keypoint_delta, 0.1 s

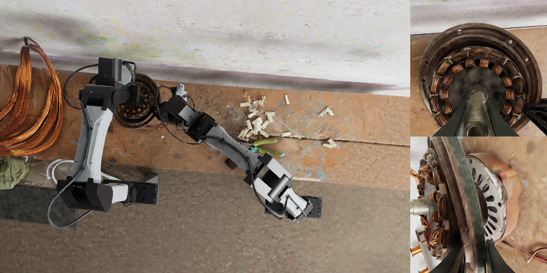R -178 1022 133, -76 60 23, 57 80 -18, 21. L -259 952 185, 4 97 23, 99 0 -15, 16. Camera 1110, -1 100 4, 100 1 0

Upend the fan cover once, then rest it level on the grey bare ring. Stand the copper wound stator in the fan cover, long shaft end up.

R502507499513521494490488501 L500515512485501496517501491
